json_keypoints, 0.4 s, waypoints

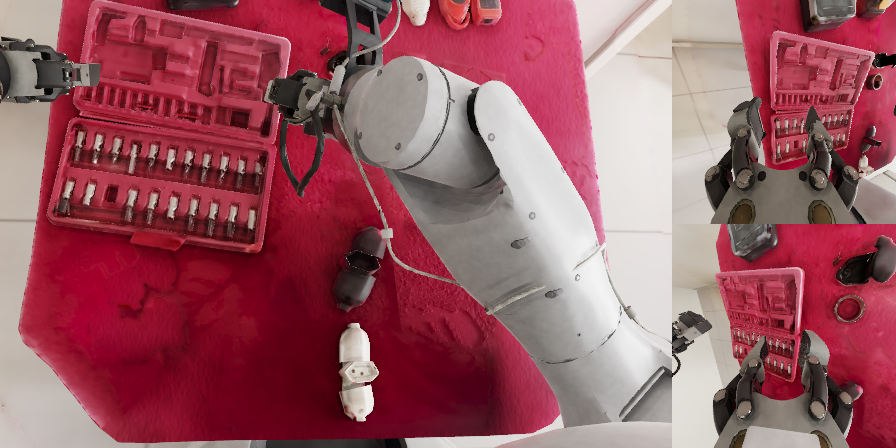R 448 129 107, 47 36 -81, -4 -90 -43, 44. L 470 359 89, 46 -34 -82, -11 -94 32, 56. Camera 154 192 707, 25 -17 -95, -2 -99 17
{"right": {"points": [391.0, 86.1, 203.2, 448.7, 158.1, 120.1, 446.3, 100.5, 93.0]}, "left": {"points": [414.7, 399.7, 187.8, 465.9, 323.6, 101.6, 474.6, 395.2, 77.2]}}

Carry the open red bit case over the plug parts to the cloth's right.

{"right": {"points": [386.8, 96.9, 187.3, 446.4, 169.9, 106.5, 444.8, 112.4, 78.7]}, "left": {"points": [414.7, 399.7, 180.8, 465.7, 324.0, 94.4, 474.2, 394.1, 70.2]}}
